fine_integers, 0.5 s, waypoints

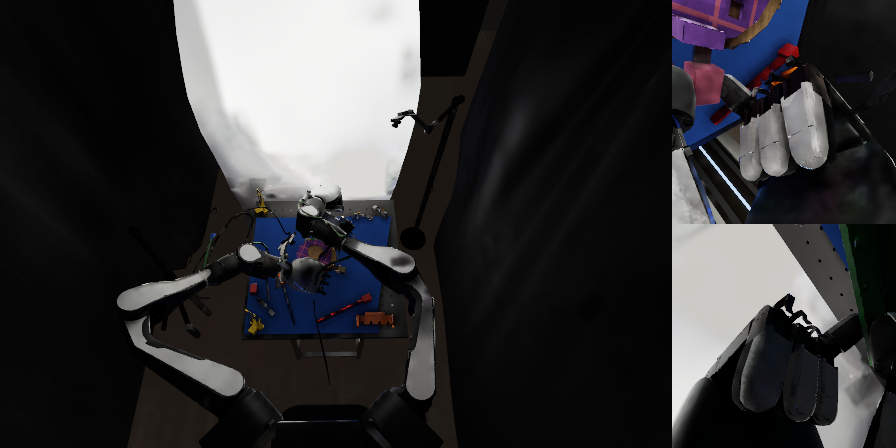R 573 8 98, 15 38 -91, -94 35 -1, 4, tips 47 88 63, 48 58 68, 27 75 4, 40 74 -11, 54 71 -26. L 366 57 85, -9 3 -100, -31 -95 0, 21, tips 31 -98 70, 28 -53 73, 13 -73 13, 26 -76 -3, 41 -77 -15. Camera -139 -24 1206, 53 0 -85, 0 -100 0
57264,843,9800,-15777,22767,3264,368,4691,8774,6256,4822,5808,6768,2717,7478,354,4020,7436,-1087,5387,7103,-2580,36640,5738,8455,-30812,4885,1460,2085,3051,-9776,7032,2808,-5289,7304,1321,-7290,1343,2634,-7620,-255,4144,-7688,-1451

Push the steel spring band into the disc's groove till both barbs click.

57080,927,9708,-15882,22775,3341,0,4695,8787,6256,4822,5804,6770,2717,7478,354,4020,7436,-1088,5387,7104,-2580,37457,5793,8664,-30847,4595,1174,0,3050,-9789,7034,2809,-5281,7307,1317,-7290,1337,2633,-7620,-255,4143,-7688,-1452
